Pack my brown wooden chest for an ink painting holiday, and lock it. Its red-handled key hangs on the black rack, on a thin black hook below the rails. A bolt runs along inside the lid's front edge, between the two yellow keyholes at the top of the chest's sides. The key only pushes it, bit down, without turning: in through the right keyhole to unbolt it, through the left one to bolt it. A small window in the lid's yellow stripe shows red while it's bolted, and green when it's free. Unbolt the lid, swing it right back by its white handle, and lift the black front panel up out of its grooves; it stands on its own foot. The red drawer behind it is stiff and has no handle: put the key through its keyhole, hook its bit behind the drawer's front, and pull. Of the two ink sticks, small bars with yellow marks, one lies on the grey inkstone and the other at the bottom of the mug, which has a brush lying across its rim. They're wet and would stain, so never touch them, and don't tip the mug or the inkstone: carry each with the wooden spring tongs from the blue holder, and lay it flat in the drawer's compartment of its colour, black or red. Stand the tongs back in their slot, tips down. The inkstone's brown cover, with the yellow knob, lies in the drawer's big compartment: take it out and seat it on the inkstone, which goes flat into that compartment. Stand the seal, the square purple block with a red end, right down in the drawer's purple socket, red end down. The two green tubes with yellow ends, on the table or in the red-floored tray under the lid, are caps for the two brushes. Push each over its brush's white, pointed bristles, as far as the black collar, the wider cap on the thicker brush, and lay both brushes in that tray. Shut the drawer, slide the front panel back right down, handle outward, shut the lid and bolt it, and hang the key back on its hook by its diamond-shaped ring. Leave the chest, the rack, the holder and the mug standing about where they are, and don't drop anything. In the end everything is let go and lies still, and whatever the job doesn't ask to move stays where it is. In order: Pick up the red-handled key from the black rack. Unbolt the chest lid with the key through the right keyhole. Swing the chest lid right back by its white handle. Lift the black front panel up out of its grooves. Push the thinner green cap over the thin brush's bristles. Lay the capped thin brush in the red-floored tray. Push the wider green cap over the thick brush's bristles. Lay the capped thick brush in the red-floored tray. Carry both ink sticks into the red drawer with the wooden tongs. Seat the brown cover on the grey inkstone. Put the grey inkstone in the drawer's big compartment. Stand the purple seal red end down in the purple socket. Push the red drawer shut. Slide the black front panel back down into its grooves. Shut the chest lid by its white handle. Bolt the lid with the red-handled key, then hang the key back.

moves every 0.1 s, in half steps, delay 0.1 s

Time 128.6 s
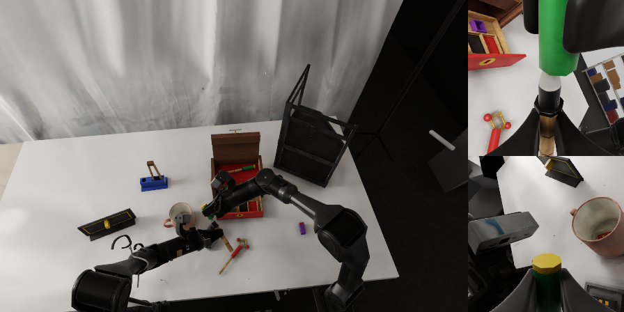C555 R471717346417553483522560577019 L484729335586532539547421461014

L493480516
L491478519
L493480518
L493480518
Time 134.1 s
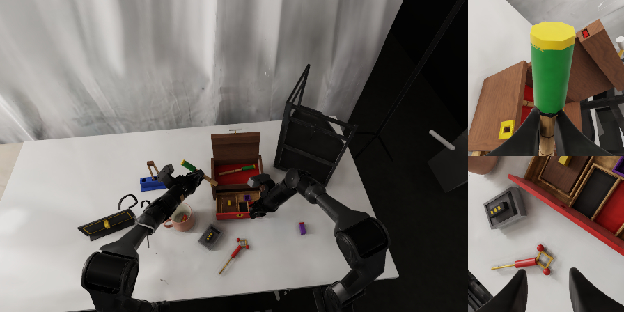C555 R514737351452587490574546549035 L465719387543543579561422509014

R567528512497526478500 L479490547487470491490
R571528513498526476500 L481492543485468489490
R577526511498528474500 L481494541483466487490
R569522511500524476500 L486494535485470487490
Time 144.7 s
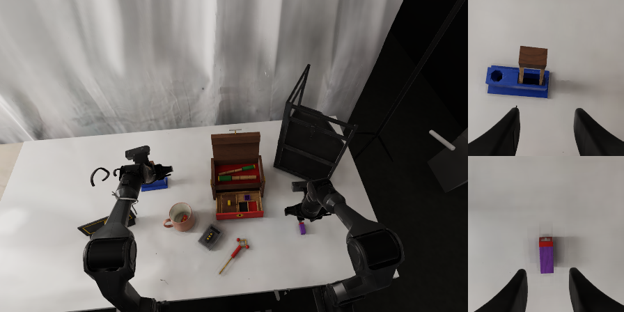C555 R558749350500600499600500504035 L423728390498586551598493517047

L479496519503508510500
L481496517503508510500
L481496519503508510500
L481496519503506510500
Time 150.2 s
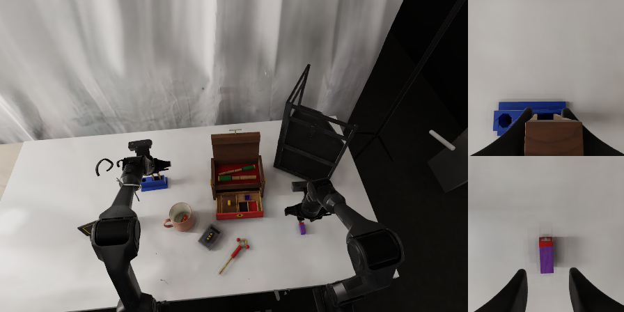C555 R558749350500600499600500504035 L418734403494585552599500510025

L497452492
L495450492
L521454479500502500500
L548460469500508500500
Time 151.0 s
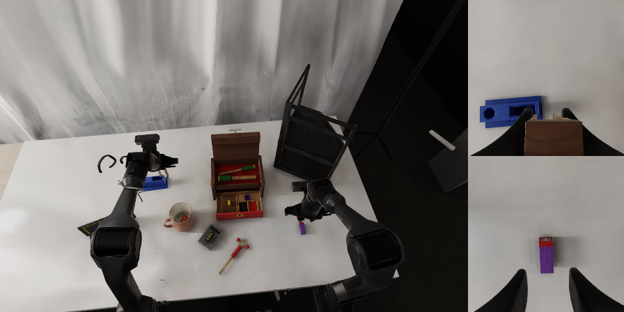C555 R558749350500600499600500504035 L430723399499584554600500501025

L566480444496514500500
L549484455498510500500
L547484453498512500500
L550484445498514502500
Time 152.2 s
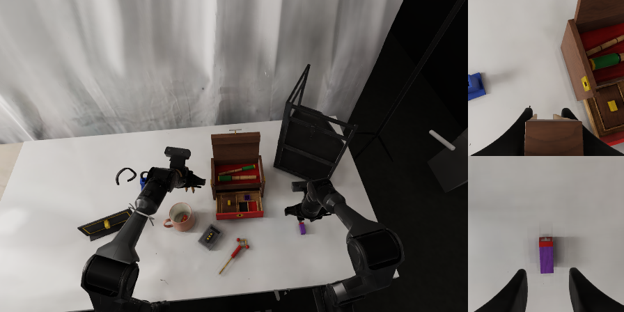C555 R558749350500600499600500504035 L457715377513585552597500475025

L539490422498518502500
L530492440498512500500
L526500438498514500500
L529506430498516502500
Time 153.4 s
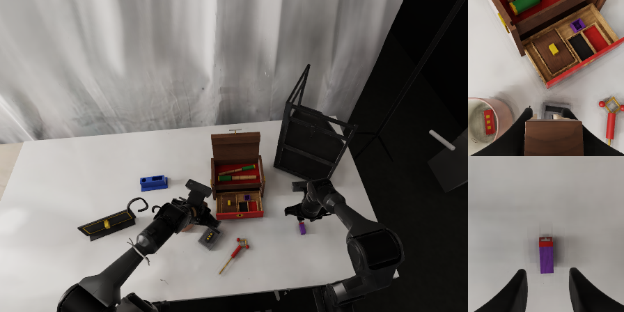C555 R558749350500600499600500504035 L472723348526586545586500449025

L500534476502504498500
L497530480
L499522484502502498500
L499518486
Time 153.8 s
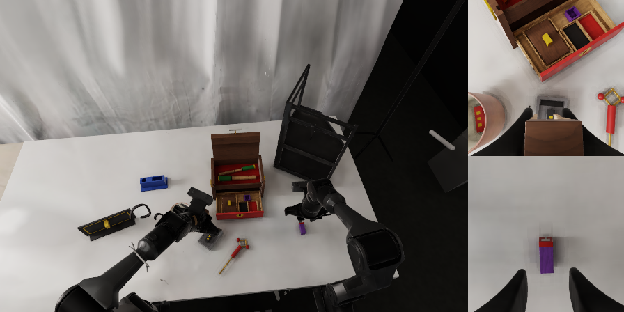C555 R558749350500600499600500504035 L473728345527585544585500447025

L499516486500502498500
L497514488
L497514488500502500500
L499514486
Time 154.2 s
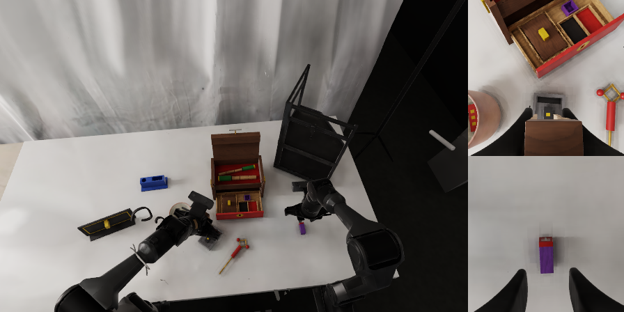C555 R558749350500600499600500504035 L473730344528585544584500447025

L499510488
L497506492
L496502496
L496500498
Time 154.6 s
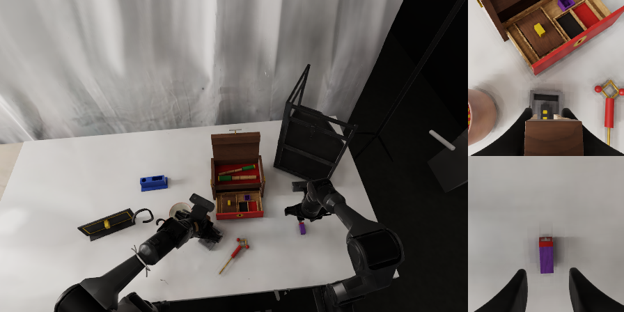C555 R558749350500600499600500504035 L474732343529585544584500445025

L494500496
L494500496
L496500498
hold
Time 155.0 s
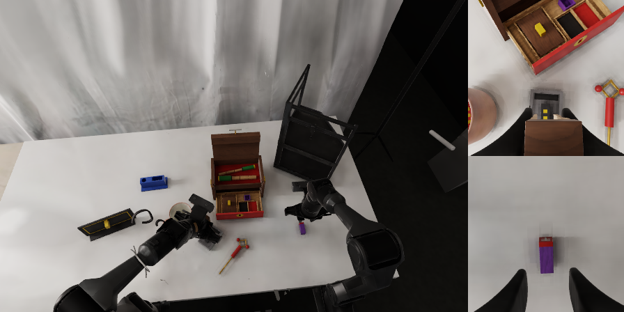C555 R558749350500600499600500504035 L473732342528585544584500446025

hold
hold
L500508500
L500516500502502500500
L500522500
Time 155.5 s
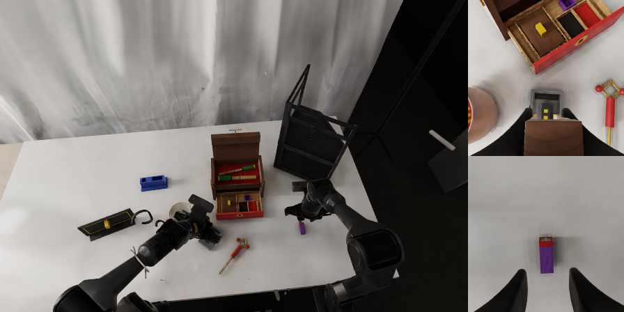C555 R558749350500600499600500504035 L473732342529585545584500446025

L500524500
L500518500
L500520500
L500524502
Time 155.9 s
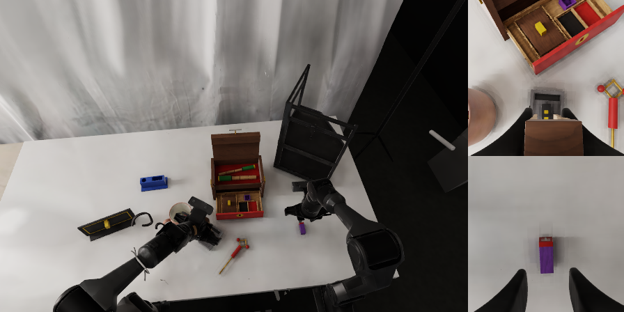C555 R558749350500600499600500504035 L473734342530584546584500445025

L500524502
L500524500498500500500
L498524500
L498522502
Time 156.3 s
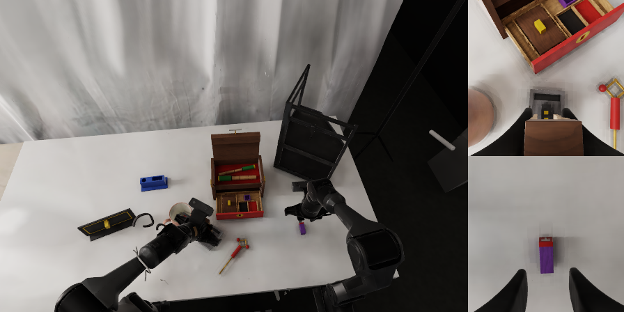C555 R558749350500600499600500504035 L473737342530583546584500445025

L500518502
L500514502
L500510500
L498510500
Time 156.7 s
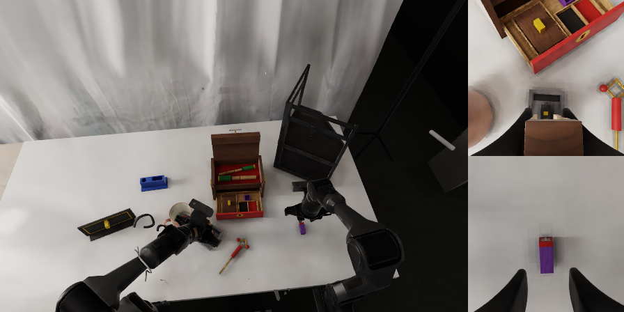C555 R558749350500600499600500504035 L473738342531583546583500445025

L498510500
L498510500
L498510500498500502490
L498506500498500502490
L498502500498500500494
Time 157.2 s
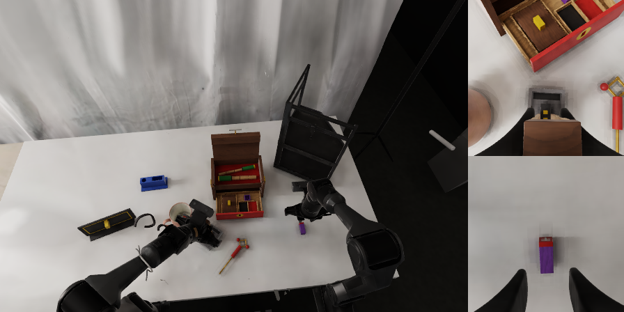C555 R558749350500600499600500504035 L473738342530584545583500445022

L500502500500500500494
L500502500500500500494
L500502500500500502504
hold
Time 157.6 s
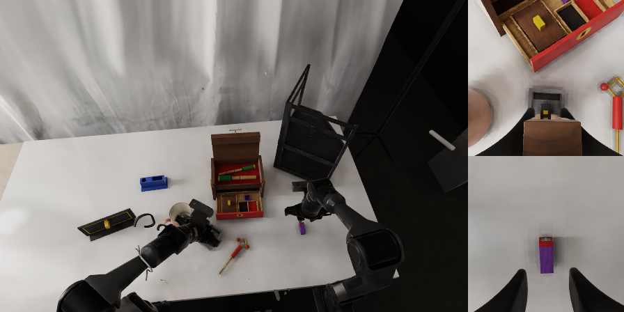C555 R558749350500600499600500504035 L473738342530584545583500445022

hold
hold
hold
L500488498
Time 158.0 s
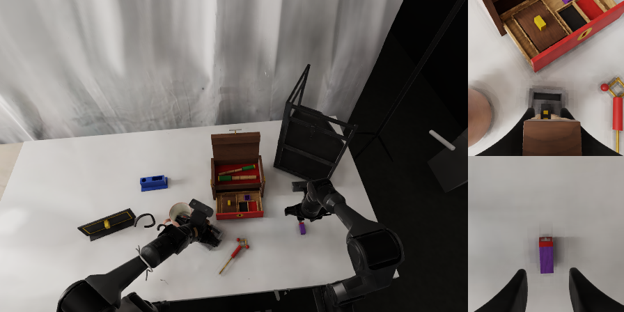C555 R558749350500600499600500504035 L473738342530584545584500445022

L500472498
L500460498
L502448498
L516432507500492498500
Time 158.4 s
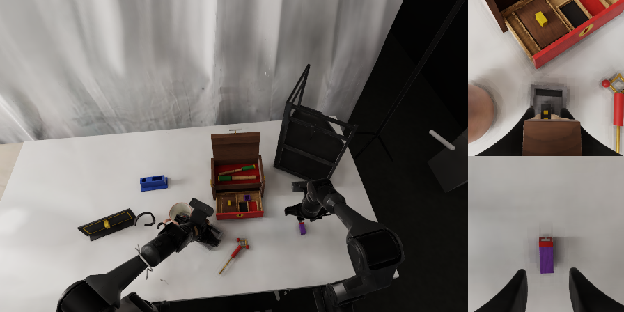C555 R558749350500600499600500504035 L472736342528586544584501445022

L527424514496484498500
L539414523494470498500
L542416529492462501500
L548432539494458502500
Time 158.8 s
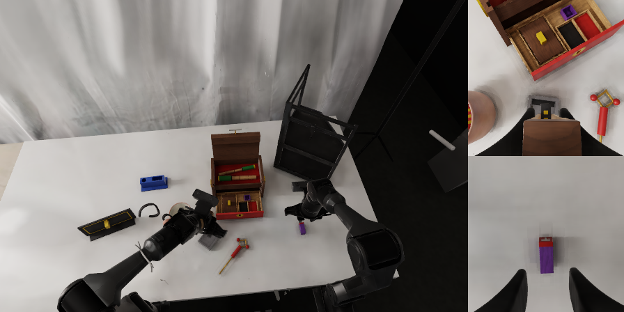C555 R558749350500600499600500504035 L478725346522587544590500455022

L549444549496458502500
L537462541498466500500
L541474543502468498500
L547484549504470498500
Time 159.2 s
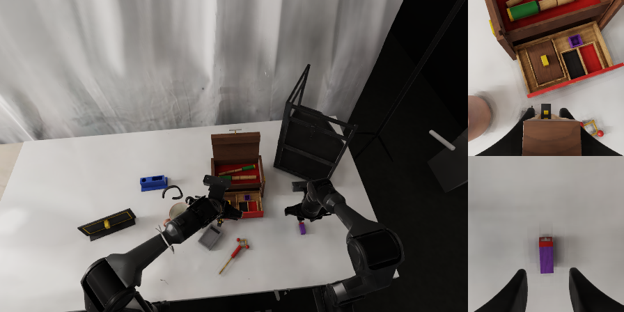C555 R558749350500600499600500504035 L486719354511588546597501474022

L543486543504474498500
L545492543506476496500
L545496541506476496500
L545498541506478496500
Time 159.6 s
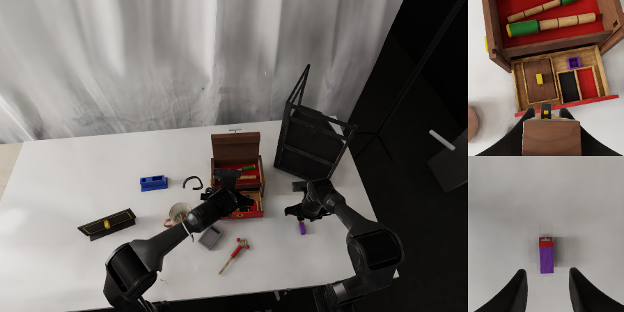C555 R558749350500600499600500504035 L494721362504587549599502488022

L528494526504484496500
L523492520504486496500
L521490517506488496500
L523490518506488496500
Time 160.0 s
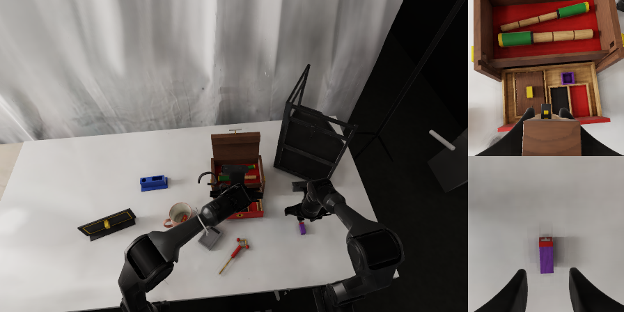C555 R558749350500600499600500504035 L499723366501586551600502495022

L519492515506490496500
L515490511504490496500
L513488509504492496500
L513486509504492496500
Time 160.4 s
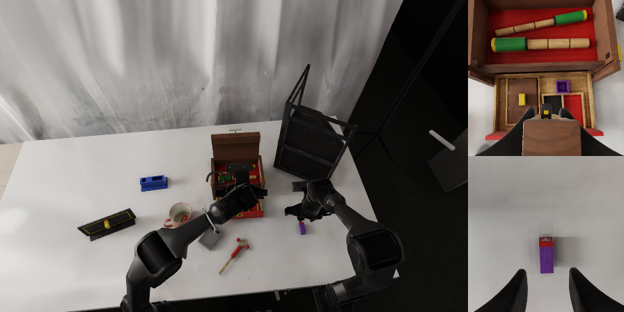C555 R558749350500600499600500504035 L502725369499585552600502500022

L513486509504492496500
L511486509504492496500
L508486505504494496500
L502484502
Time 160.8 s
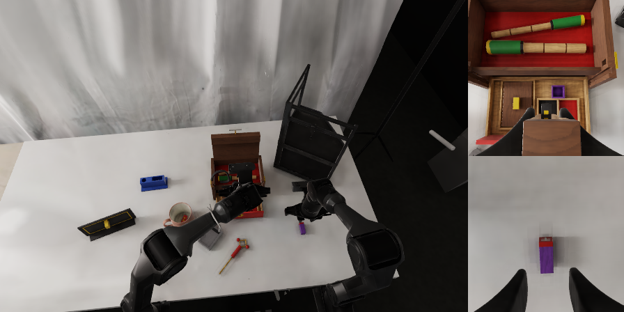C555 R558749350500600499600500504035 L504726370497585553600501503022

L500482500
L500480498
L500480498
L500480498
L500482500
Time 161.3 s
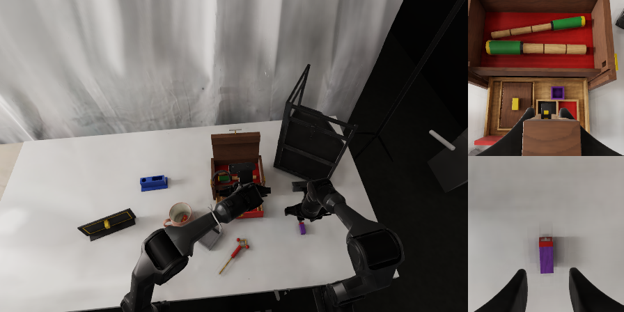C555 R558749350500600499600500504035 L504726370497585553600501504022

L500484500
L500486500
L500490498
L500494500
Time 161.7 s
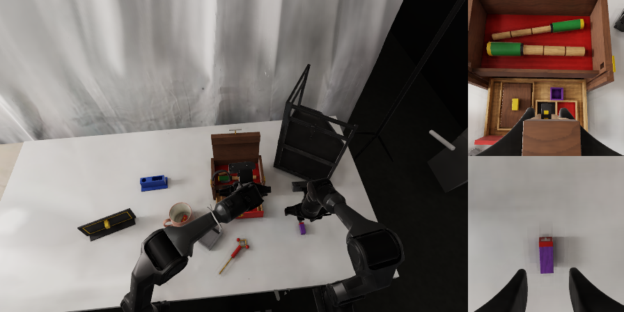C555 R558749350500600499600500504035 L504724370498584554600500504022

hold
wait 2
L500512500
L500524500
L502536500
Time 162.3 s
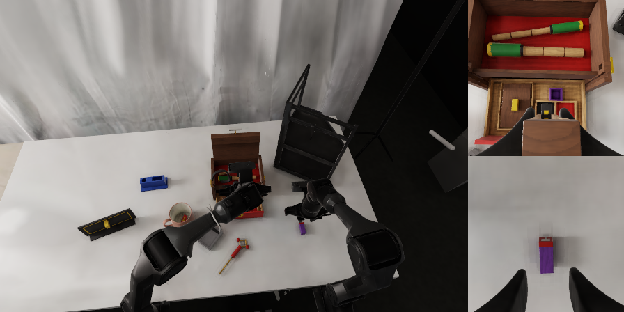C555 R558749350500600499600500504035 L504724370497584554600500505022

L502546500
L504550500
L504552500
L504552500
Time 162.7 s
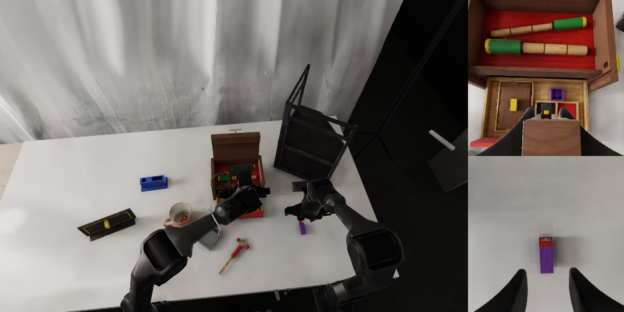C555 R558749350500600499600500504035 L503728371498583555600499505022

L504550498
L504548498498504504500
L504538498
L504536498
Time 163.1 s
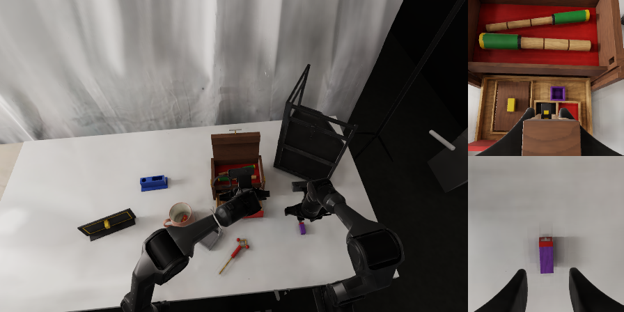C555 R558749350500600499600500504035 L504733371498583555600499505022

L502536498
L502540498
L502542498
L502536496
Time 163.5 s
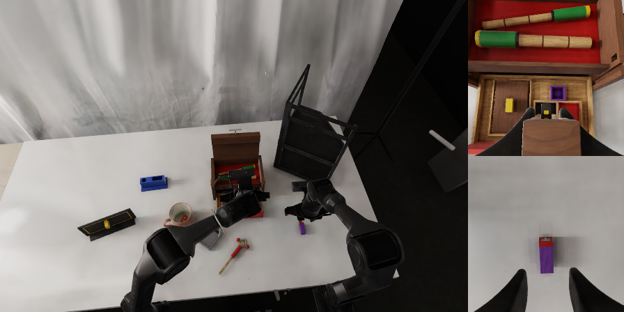C555 R558749350500600499600500504035 L504735371498583555600499504022

L502530496
L500524496
L500524496
L500524496
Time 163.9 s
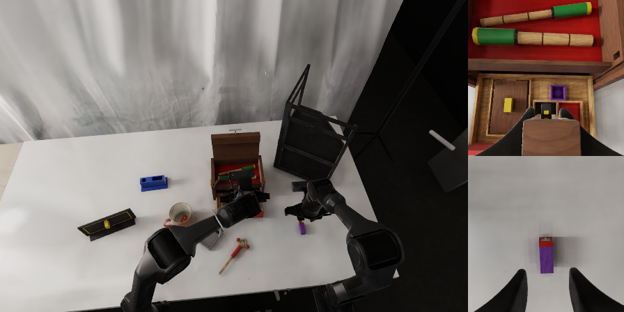C555 R558749350500600499600500504035 L504736371498583555600500504022

L500522498
L502518498
L500512498
L500506498
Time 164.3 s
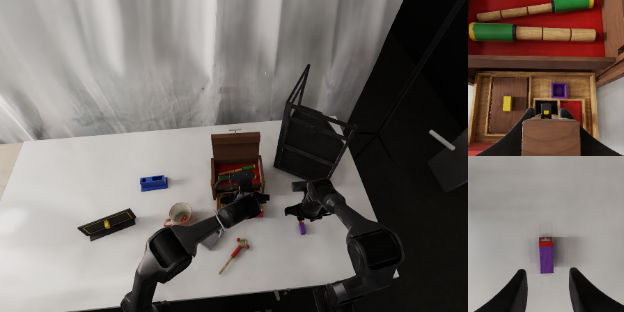C555 R558749350500600499600500504035 L504738370498584554600501504022

hold
hold
hold
L500500500500500500514
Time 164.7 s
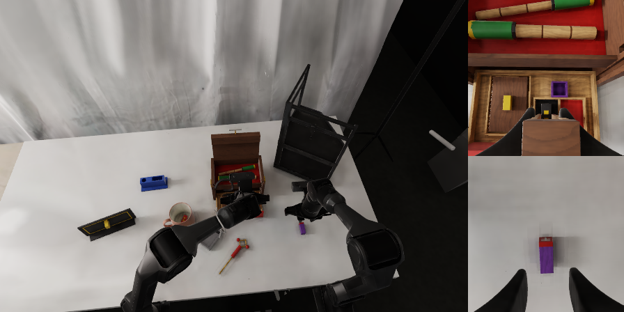C555 R558749350500600499600500504035 L504739370498584554600501504022

hold
L500500500500500500496
L500500500500500500491
hold
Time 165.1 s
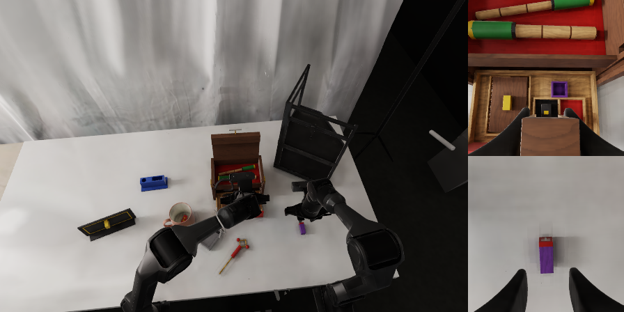C555 R558749350500600499600500504035 L504739370498584554600501503026

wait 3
L500488500
L498478500
L498462500
L500448500
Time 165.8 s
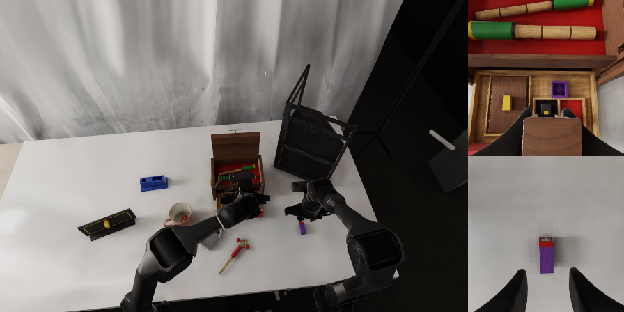C555 R558749350500600499600500504035 L504738370498584554600501503026

L494430500
L490416501
L464420504496502500500
L439430506492506501500
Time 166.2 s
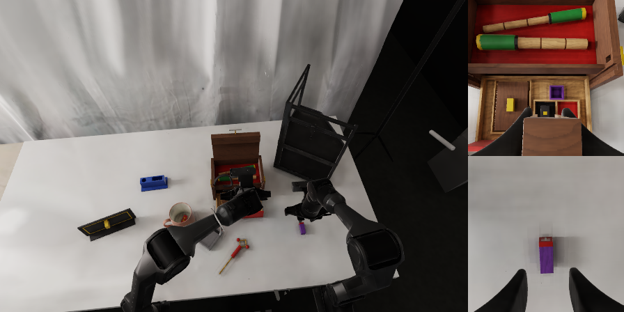C555 R558749350500600499600500504035 L504729370498584554600501502026

L421442509488508503500
L414450504488512503500
L412458498488514503500
L412460494490516501500
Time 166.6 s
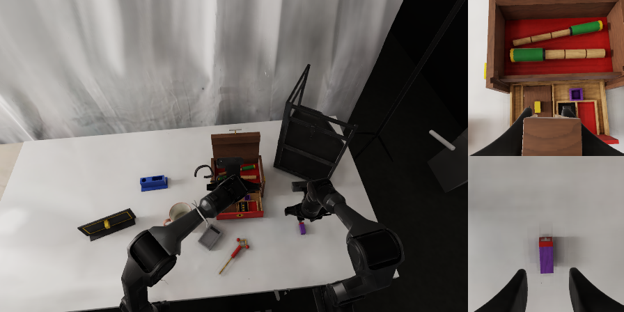C555 R558749350500600499600500504035 L491721372499587549600502497026

L438470494492512501500
L439472488494514500500
L431474484494516498500
L423472481494518498500
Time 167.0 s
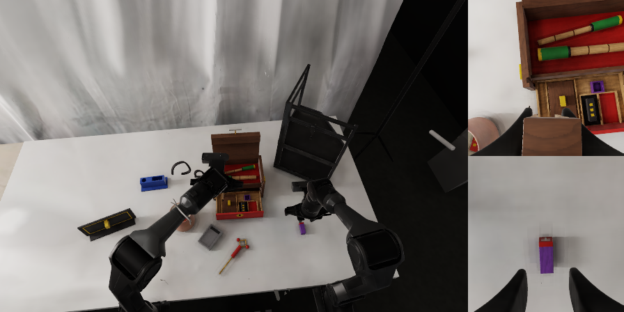C555 R558749350500600499600500504035 L479717371502589545599503490026

L421474483500520496500
L421478479502522494500
L433482480504520494500
L433490478507518492500
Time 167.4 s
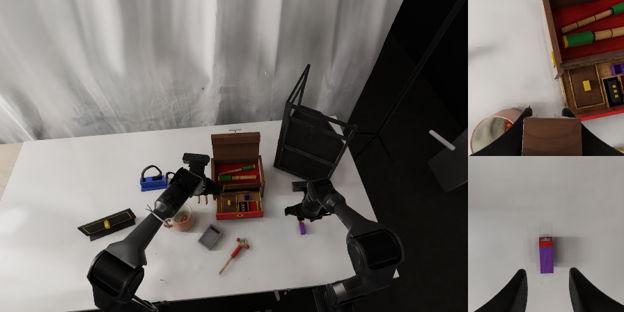C555 R558749350500600499600500504035 L466715368507590543598502480026

L437496476510518493500
L441498476512516495500
L463494486510512495500
L471494488510508497500
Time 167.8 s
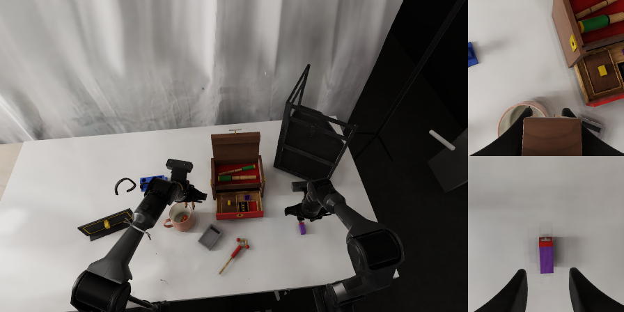C555 R558749350500600499600500504035 L456716364512589545596500473026

L475494488510506497500
L475496488510506497500
L477494490510506497500
L482492493510504497500
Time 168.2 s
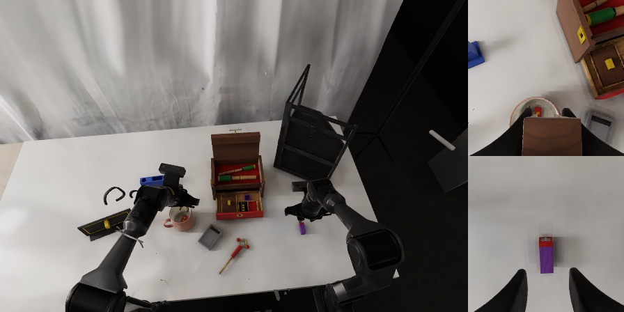C555 R558749350500600499600500504035 L451717362514587547595501470026

L484492493508504497500
L486492493508502497500
L486492495508502497500
L486492495508502497500
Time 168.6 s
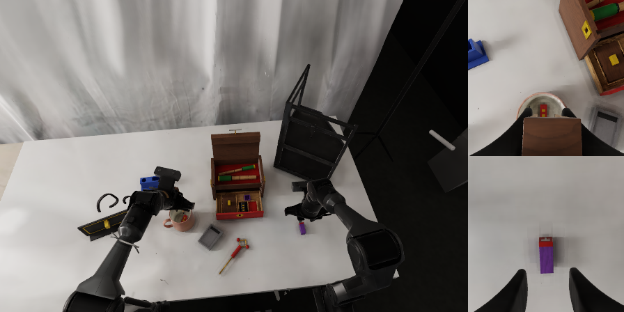C555 R558749350500600499600500504035 L448718360515586549595501469026

L490490497506502496500
L496488500506502496500
L500488500506502496500
L502488500
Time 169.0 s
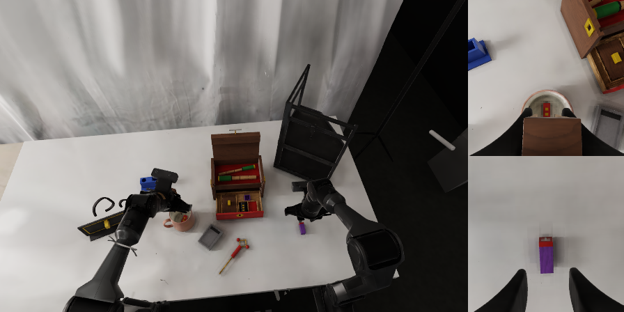C555 R558749350500600499600500504035 L447718360516585550595501467026

L502488502
L502488502
L502490502
L500494502
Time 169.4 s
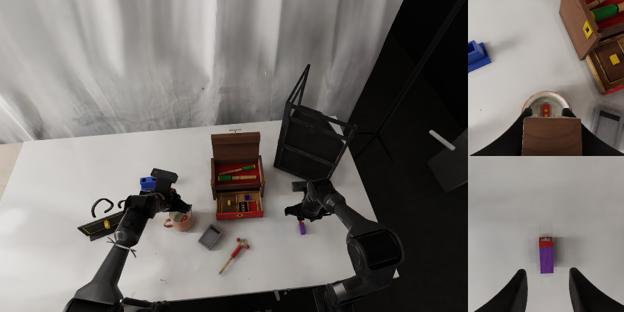C555 R558749350500600499600500504035 L447717360517584551594501467026

hold
hold
hold
hold
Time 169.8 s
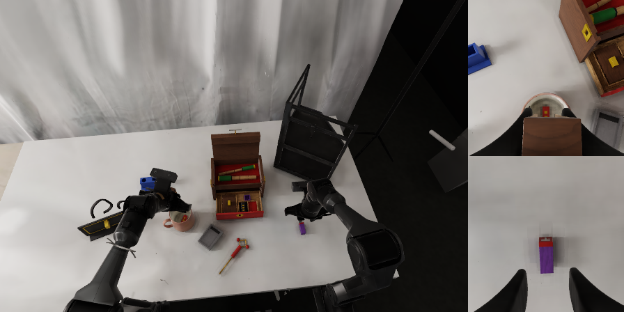C555 R558749350500600499600500504035 L447716360517584552594501467026

L502526500
L502550500
L504568500
L504574500
L504570502
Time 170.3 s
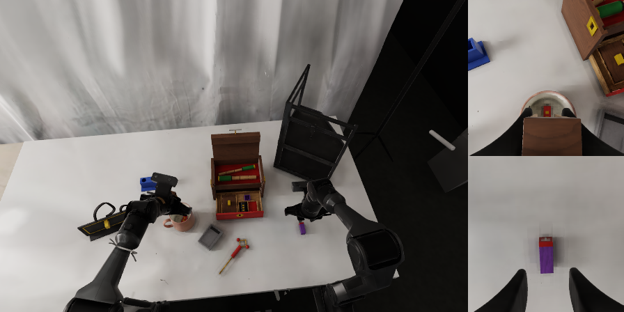C555 R558749350500600499600500504035 L447724360517583553595501468026

L506564502
L506552502
L504544500
L504538500
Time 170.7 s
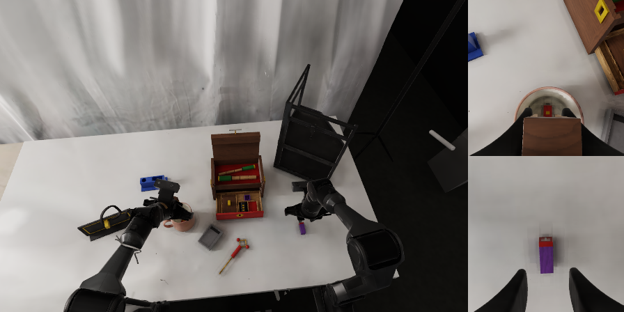C555 R558749350500600499600500504035 L447732360517583553595501468026

L504536500
L504536500
L504534498
L504530498
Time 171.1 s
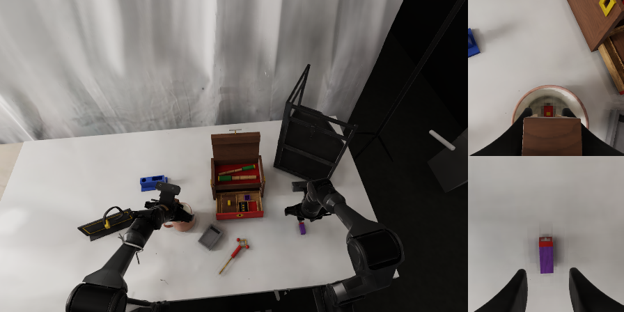C555 R558749350500600499600500504035 L447736360517583553595501468026

L504528498
L504528498
L504530496
L504524496
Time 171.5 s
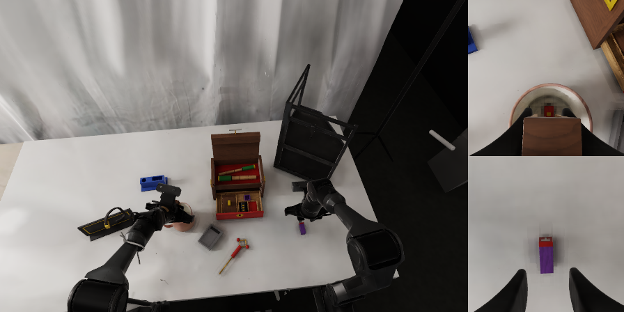C555 R558749350500600499600500504035 L447739360517583554595501468026

L504518496
L504514496
L504514496
L504514496
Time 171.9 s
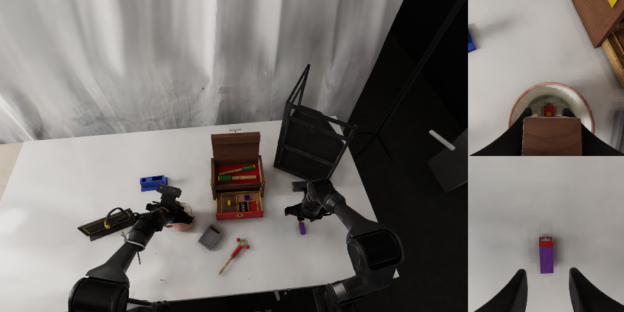C555 R558749350500600499600500504035 L447740360517583553595501468026

L504512496
L502506498498500502490
L500502500498498500490
L500500500500498500493
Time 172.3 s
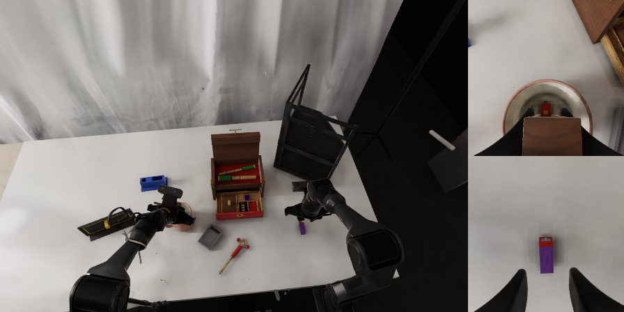C555 R558749350500600499600500504035 L447741360517584552595501468022

L498500500500500502494
L498500500500500502494
L500500500500500500504
hold
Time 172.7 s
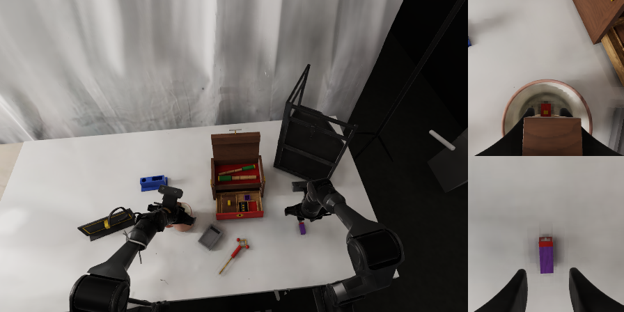C555 R558749350500600499600500504035 L447741360517584552595501468022

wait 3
L500482500
L498462500
L498446500
L498434502
